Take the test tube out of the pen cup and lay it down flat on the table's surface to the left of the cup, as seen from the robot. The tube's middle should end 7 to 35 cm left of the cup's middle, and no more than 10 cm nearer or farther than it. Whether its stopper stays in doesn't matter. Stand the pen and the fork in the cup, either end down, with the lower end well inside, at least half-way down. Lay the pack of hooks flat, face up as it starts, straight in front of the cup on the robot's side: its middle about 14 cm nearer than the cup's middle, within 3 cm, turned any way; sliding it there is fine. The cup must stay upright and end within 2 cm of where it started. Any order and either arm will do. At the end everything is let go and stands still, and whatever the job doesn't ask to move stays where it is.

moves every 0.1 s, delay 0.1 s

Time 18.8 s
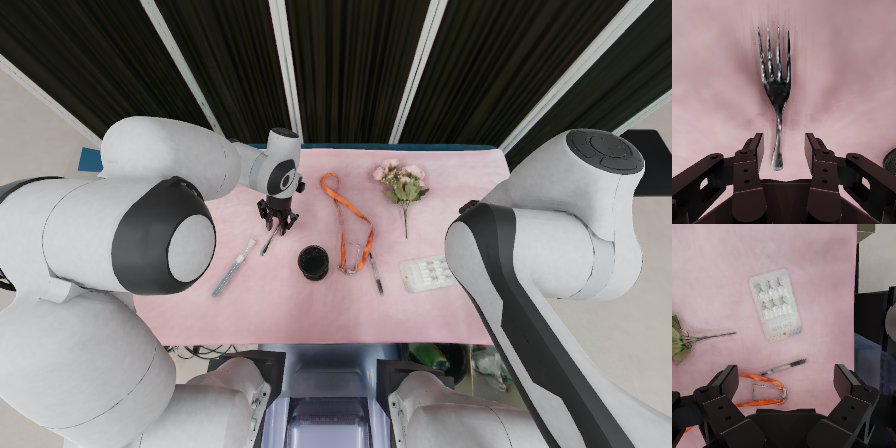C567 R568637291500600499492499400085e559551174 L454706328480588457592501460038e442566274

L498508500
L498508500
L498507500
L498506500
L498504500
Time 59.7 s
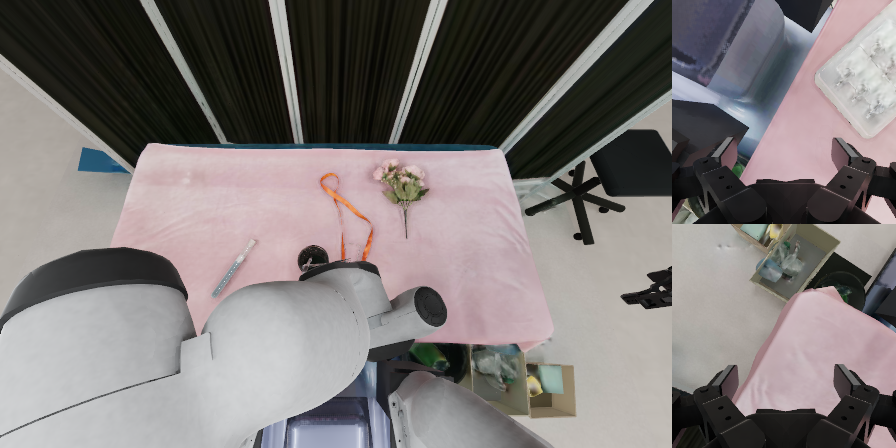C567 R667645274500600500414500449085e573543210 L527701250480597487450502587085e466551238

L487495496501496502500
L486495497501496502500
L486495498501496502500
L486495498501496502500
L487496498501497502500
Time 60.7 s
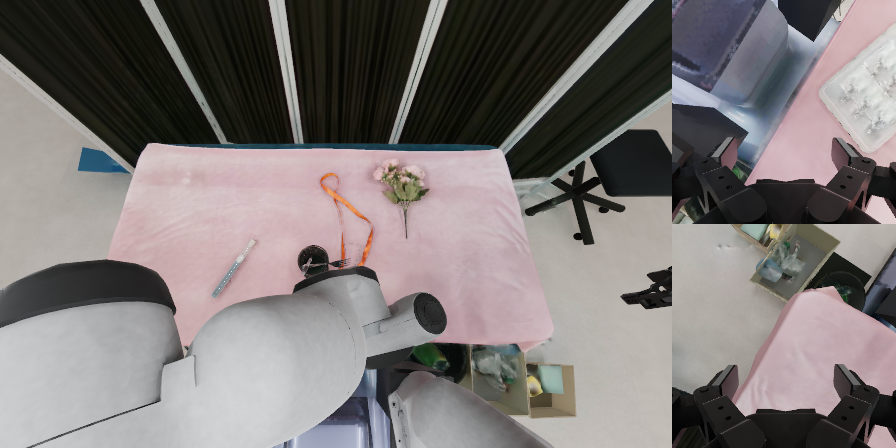C567 R667645274500600500414500449085e573543210 L525700247479597487447500585085e464549235

hold
L502501500
L502501500
L502501500
L502501500
L502501500
L502501500
L502501500
L502501500
L502501500
L502501500
L502501500
L502501500
L502501500
L502501500
L502501500
L502501499
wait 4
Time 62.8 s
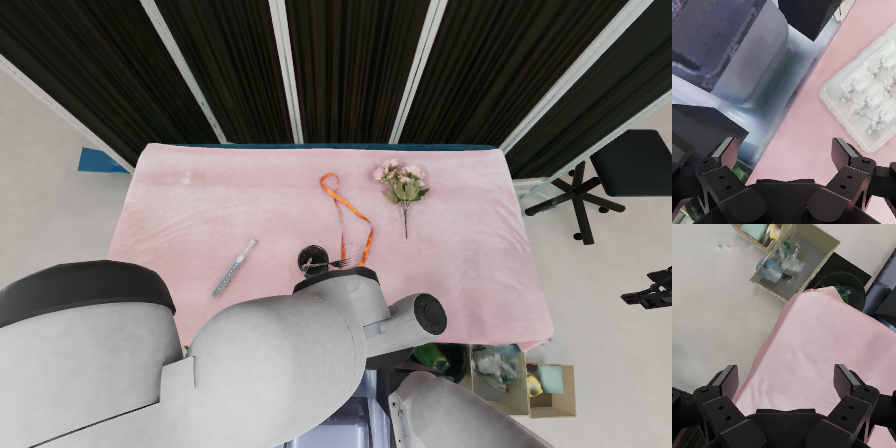C567 R667645274500600500414500449085e573543210 L525700247479597487447500585085e464549235

hold
hold
hold
hold
hold
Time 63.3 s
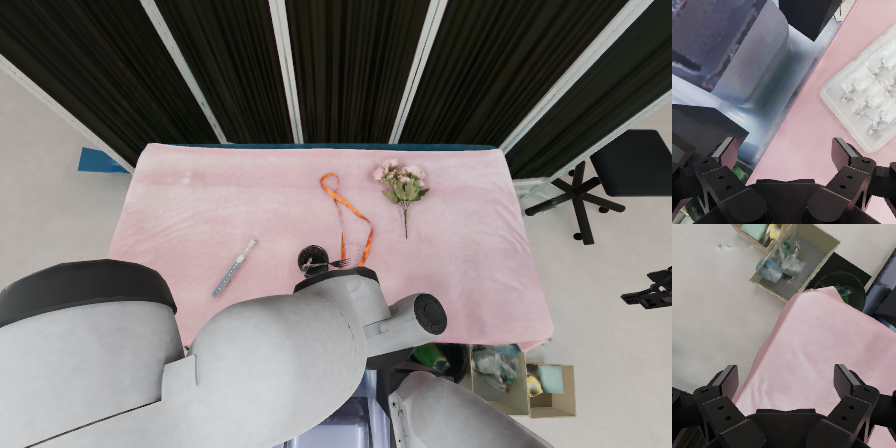C567 R667645274500600500414500449085e573543210 L525700247479597486447500585085e464549235

done
